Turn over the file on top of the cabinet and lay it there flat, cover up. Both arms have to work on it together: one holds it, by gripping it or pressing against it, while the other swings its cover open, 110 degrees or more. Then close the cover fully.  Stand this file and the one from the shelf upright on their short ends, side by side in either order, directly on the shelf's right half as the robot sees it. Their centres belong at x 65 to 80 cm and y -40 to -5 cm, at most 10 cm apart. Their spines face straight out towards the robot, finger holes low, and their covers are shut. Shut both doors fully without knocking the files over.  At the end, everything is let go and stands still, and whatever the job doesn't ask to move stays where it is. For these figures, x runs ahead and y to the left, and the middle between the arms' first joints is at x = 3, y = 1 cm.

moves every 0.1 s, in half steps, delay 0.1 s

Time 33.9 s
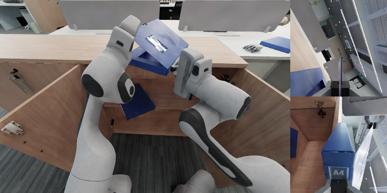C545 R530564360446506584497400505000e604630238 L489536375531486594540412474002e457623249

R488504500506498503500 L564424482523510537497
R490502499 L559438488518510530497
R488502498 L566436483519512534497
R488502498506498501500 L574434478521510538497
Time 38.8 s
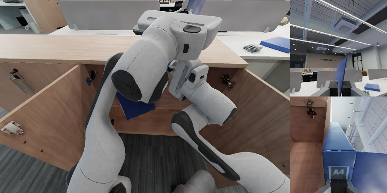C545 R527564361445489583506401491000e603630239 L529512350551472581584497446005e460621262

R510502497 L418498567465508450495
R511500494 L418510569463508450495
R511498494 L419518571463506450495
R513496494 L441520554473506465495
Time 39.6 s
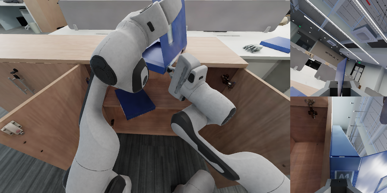C545 R527565361445490583506401492000e603630239 L510513366542475587572450451005e458621264

R517494490 L439554542471502463495
R517494490 L446550533476502469495
R515494488 L444560532473500465495
R513496488 L440566532473500461496
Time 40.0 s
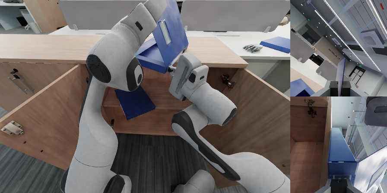C545 R528565361446489583507401491000e604630239 L502519373539479590561433458004e457621263

R511498491 L447560525476500467496
R511500491 L445570525475500465496
R511500491 L445578525473500461496
R511500491 L452568520476500467496
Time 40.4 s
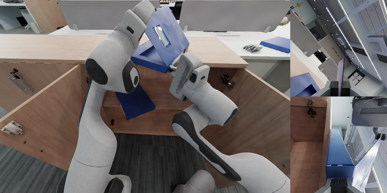C545 R529564360446489583507401491000e604630239 L496527378536483592549420466004e456621259

R511500491 L454578518475500465496
R511502491 L454584518473502461497
R509502491 L461572513477502467497
R507502493 L461580511475500465497
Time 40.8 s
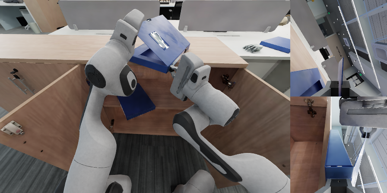C545 R529564360446489583506401491000e604630239 L492535382534487593538411474003e456622256

R505504493 L463588511473500461497
R501504496 L469572506477500467497
L466544504485500478540
L464514505492500487540
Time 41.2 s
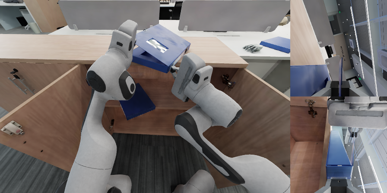C545 R530564359446490583506401491000e606631238 L489545385533493594524404484006e456623252

L466504500483498490533
L469504498468498490512
L475504493457498492500
L478500489453496496500
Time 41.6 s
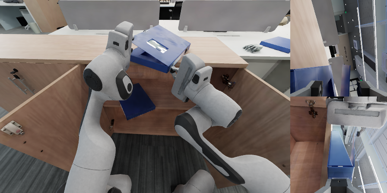C545 R530565359445490583506401491000e606631238 L486547385532500595520402493044e457623251

L482496488453494496500
L483496492455494496500
L484496498455496496500
L485496506455496496500
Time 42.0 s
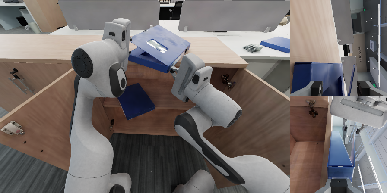C545 R530565359445490583505401491000e606631238 L484548381529522593517403517044e459623253

L485494512453498496500
L486492516453498496500
R516496512498498498500 L490508519460500499531
R533494520494498497500 L495524523468502502531
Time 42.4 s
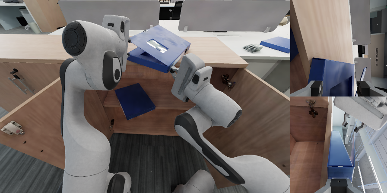C545 R530565359445490583505401491000e607631238 L482550379527545585515411543057e458621261

R546492528491496495500 L499542524471502506518
R552488529489494493500 L502554518471502508500
R550486528489494493500 L504554512473502508500
R543484523489492495500 L503548508477502507500
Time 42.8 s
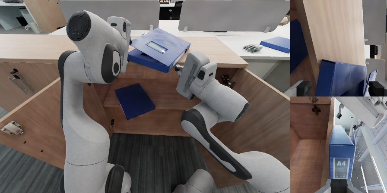C545 R538565364444496583502400496000e610632241 L483557382525557578518418555074e457621267

R533484518492494497500 L501540506480502505500
R517486510494496499540 L501534506484502504500
R504490503498496500540 L499532506488502504500
R496492499498498500540 L499530506490502503500
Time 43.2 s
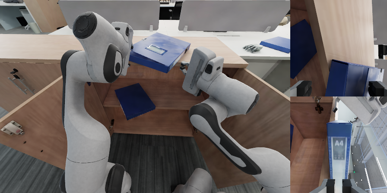C545 R543564366443499582500400499020e614633244 L483561382524563574519422559074e457621267

R496494497498498500540 L499528504492502503500
R496494499498498500529 L500530502492502503500
R496492499498498500515 L500530500494502503500
R496492499 L500532498
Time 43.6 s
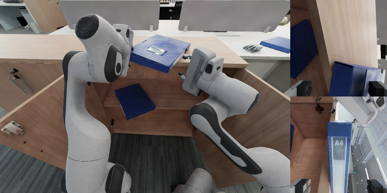C545 R543564366443500582500400500074e614633244 L483564383524564573520423561074e457621267

R496492499 L499528494
R496496499 L499522492
R496498501 L499516492
L499512492
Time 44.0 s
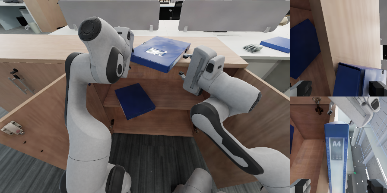C545 R543563366442500581500400500074e614633245 L483566384523565572520424562074e457621266

L497510492
L497510494
L497508494
L497506494
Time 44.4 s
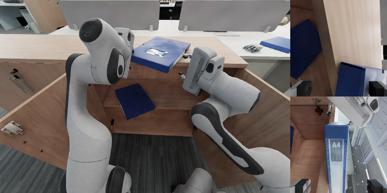C545 R542563366442500581500400500074e614633245 L483567383523565572520424562074e457621265

L497506494
L497506496
L500506498
L502506500
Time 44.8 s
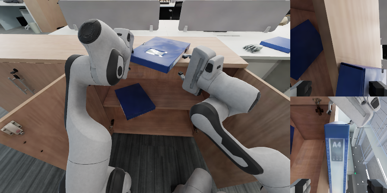C545 R542563366442500581500400500074e613633245 L483567383523565572521424562074e458621264

L502506502
L502506502
L502506502
L502506502
L502506502
L502506502
L502504502
R481500513500496500500 L502504502
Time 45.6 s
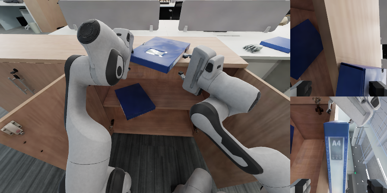C545 R542563366442500581500400500074e613633245 L483567383524565572521424562074e458621264

R465500525500492500500 L502506502
R463500525502492500500 L502506502
R462498533502492502500 L502504502
R470496536502494502500 L502504502
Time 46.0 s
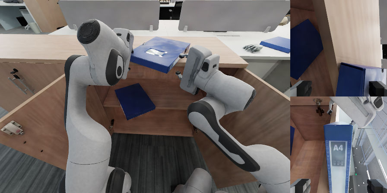C545 R539564368440501580499400501074e612631247 L483567383524565572521424562074e458621264

R476494535 L502504502
R485492526 L502504502
R487492522 L502504502
R488492518 L502504502
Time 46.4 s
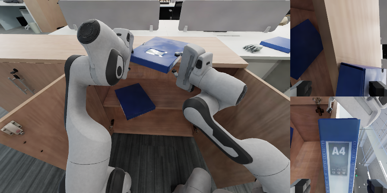C545 R535564373440502580499400501074e610629251 L483567383524565572521424562074e458621264

R488494518 L502504502
R486496520 L502506502
R486496520 L502504502
R486496520 L502506502
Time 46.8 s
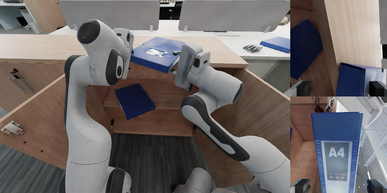C545 R533564375440502580499400501074e608629253 L483567383524565572521424562074e458621264

R490494515 L502504502
R493494511 L502504502
R497494506 L502504502
R499496504 L502506502
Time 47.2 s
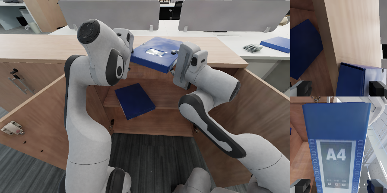C545 R532564376440502580499400501074e607628254 L483567383524565572521424562074e458621264

R499496504 L502504502
R499498504 L502504502
L502504502
L502504502
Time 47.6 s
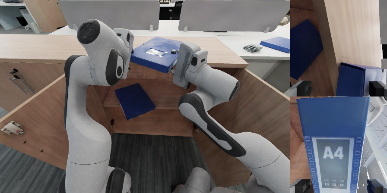C545 R532563377439500579500400500074e608628255 L483567383524565572521424562074e458621264

L502504502
L502504502
L502504502
R502500498500500500460 L492490487
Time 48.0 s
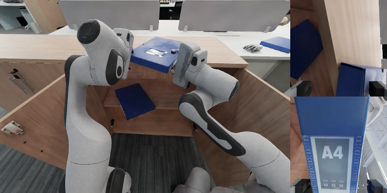C545 R532563377439500579500400500074e608628256 L483567383524565572521424562074e458621264

R502500498500500500460 L484476474
R502502498500500500473 L467468462498502502500
R502502498500500500495 L453460452501502506500
L435460452508506511500
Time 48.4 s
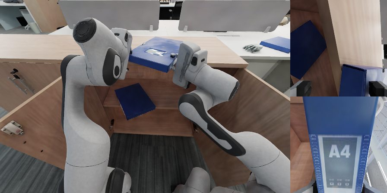C545 R532563377439500579500400500037e608628256 L479566379523567571522425563074e457621262

L423464454512508517500
R502502498500500500506 L428472461512508517500
R502502498500500500490 L427488465511508519500
L427500467511510523500
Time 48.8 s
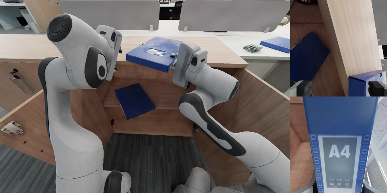C545 R532563377439500579500400500037e608628256 L468563374520565573530425559074e456621259

L429504469511510523500
R502480486 L431512469512516527500
R501460476500502500490 L434518470512520533500
R505448449501512504490 L451528478509524535500
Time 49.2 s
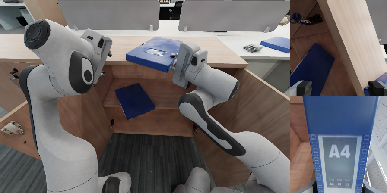C545 R532563377438500579500400500037e607628255 L454565369516566574544428554074e456622253

R510442424501524506490 L466534486507526535500
R511454430499524506490 L487524494506520529500
R512466424497530506490 L494522499504518530500
R516476421497534508490 L494522501504518532500
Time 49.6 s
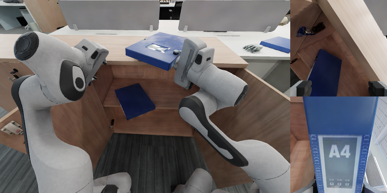C545 R532555368445497583503400498037e603627248 L447572366515567572561436547074e455624247

R520482419497536508490 L492520501502516532500
R521484411497538510490 L488522502502516534500
R522486404497540510490 L486522500503518536500
R522488408497538510490 L486520500503516536500
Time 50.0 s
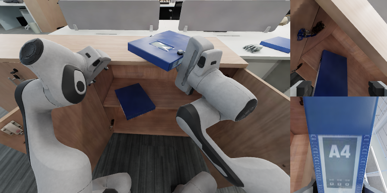C545 R534551357459495591507400497037e595628235 L446578366514571569574446540074e455624244

R524488406499540510490 L486520500505518536500
R526486404499542510490 L486520500505518538500
R525486410499540510490 L486518500505516536500
R524486408500542512490 L486520500503518536500
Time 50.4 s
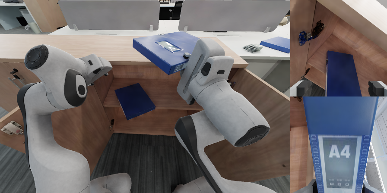C545 R536547342478493597511401496037e585633221 L442585365511574567586460530074e454625241

R526486406500544514490 L486522500503518538500
R525486416500540512490 L486516500505516536500
R527490414498542516490 L492504501506510528500
R531494411498544518490 L498490502507504519500
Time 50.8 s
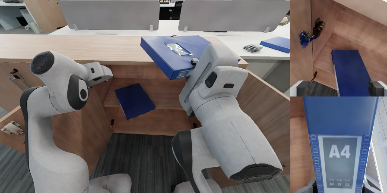C545 R538546330494493600515401494037e576638212 L440590364508576565593471522074e454626239

R525494432498536516490 L502480502508500513500
R528506434498534518490 L503476504508498511500
R530518436495534523490 L501476506507496509500
R537540441491534527490 L501476508507496509500
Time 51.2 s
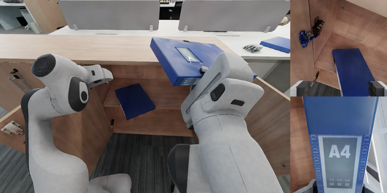C545 R542547319510496599522403494037e569644205 L440591364507576565594474520074e453627238

R541556440490532532490 L503478506505496507500
R540572452488528534490 L503484504503496504500
R540586465489522536490 L500486502
R531580476490516532490 L500490502
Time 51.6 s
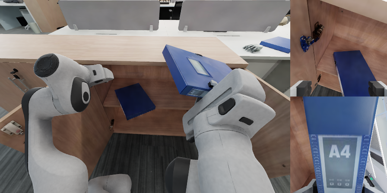C545 R548556311524507597536407498037e565651200 L440590364503574567595478520074e453627237

R530586486490512532490 L501492504
R533590492490508532490 L501496504
R538596495488506534490e508546469 L501498506
R529570494491506527490 L501500506
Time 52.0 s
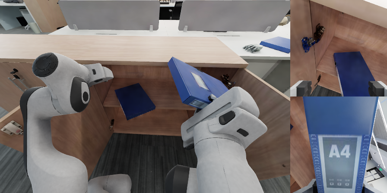C545 R551567311526515595546411502037e565656196 L440588364503574567595477521074e452627237

R528572498492504529490 L501500506
R527576503492502531490 L501500506
R529582506492502533490 L501500506
R532586516493502537490
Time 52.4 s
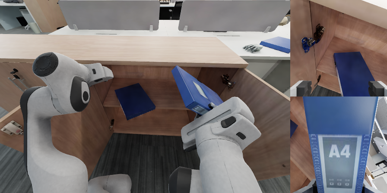C545 R555578312526524594557418505037e565660193 L440588365503574567595477521074e452627238

R533588524493502541490
R529576522495502539490
R528568533497502541490
R528562543501502542490
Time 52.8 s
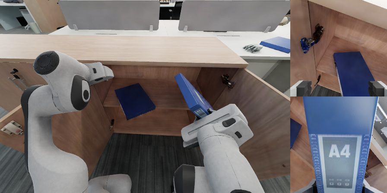C545 R560591317522534592570430509037e567662192 L440588365503575567595477521074e452626239

R524550541503502538490
R523544551505504538490
R524540561505506542490
R520530562505506538490
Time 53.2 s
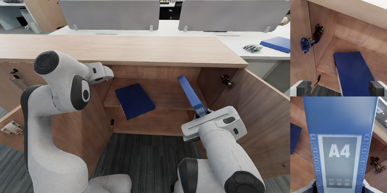C545 R564599324517538591582443508037e567662192 L440588365503575567595477521074e452626239

R522522576505506540490
R524514588507508539490
R524508592507510539490
R527506597507510539490
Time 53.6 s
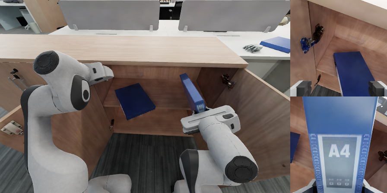C545 R567605334512538592591458506037e567659194 L440588365503575567595477521074e452626239

R525502602507510539490
R525500600509510539490
R523500602509510535490
R522498604506508533490
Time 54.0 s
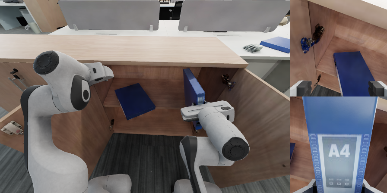C545 R571607349508537593597476501037e566649201 L440588365503575567595477521074e452626239

R521498600506508531490
R519494602506508529490
R518488605506508528490
R515484601505506524490
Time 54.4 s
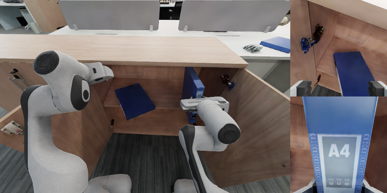C545 R573610360506536593599487498037e566642208 L440588365503575567595477521074e452626239

R514482605505506522490
R514480609505504520490
R513480601504504518490
R512478605504504514490
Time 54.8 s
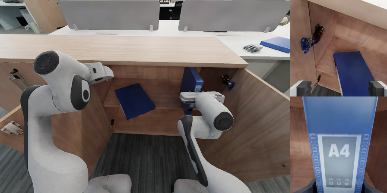C545 R575611373505535593600494497037e567634219 L440588365503575567595477521074e452626239

R510478610504504512490
R507478602503504510490
R506478606503504508490
R504478610503504508490
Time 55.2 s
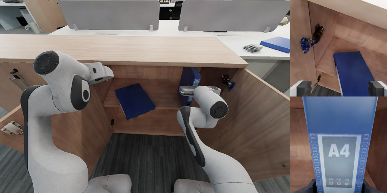C545 R577611388504535593600497496037e568627232 L440588365503575567595477521074e452626239

R503478602503504506490
R503480598503504506490
R501484589505502505490
R502484578505502505490
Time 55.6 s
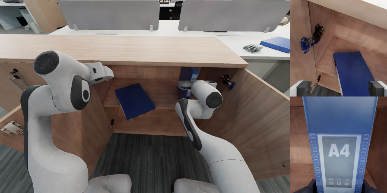C545 R577611399504536593600497496037e569623242 L440588365503575567595477521074e452626239

R502484560505502505490
R499492542503504506490
R500498530504504503490
R499502522504504503490
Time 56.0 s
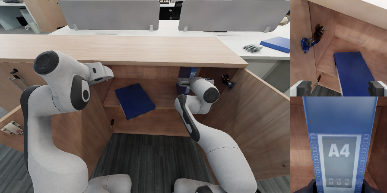C545 R577612406504536593600498497037e570622249 L440588365503575567595477521074e452626239

R498506516504504503490
R500510512503504504490
R499508510503504504490
R501510508503504504490
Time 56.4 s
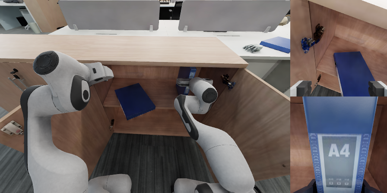C545 R577614407504535593600498496037e570622250 L440588365503575567595477521074e452626239

R501512508503504504490
R501512508503504504490
R501510508
R499508508
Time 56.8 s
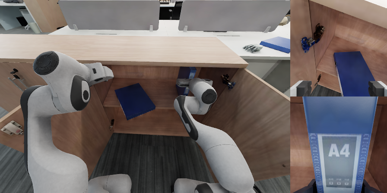C545 R577615408504534594600498496037e570622250 L440589365503575567595477521074e452626238

R499506506
R499506506
R499506506
R497506506
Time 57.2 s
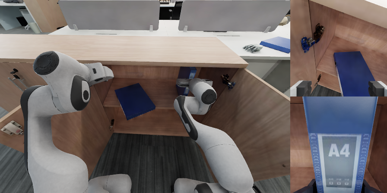C545 R578615408505534594600499495037e569622251 L440589365503575567595477521074e452626238

R497506506
R497506506
R499506504
R499506504
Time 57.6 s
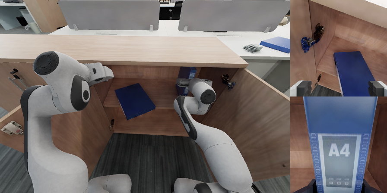C545 R577615408505534594600500495037e569622251 L440589365503575567595477521074e452626238

R499506504
R500504502 L497480478505500495460
R502504500 L494460456509498491460
R503502496 L491442435514496486460
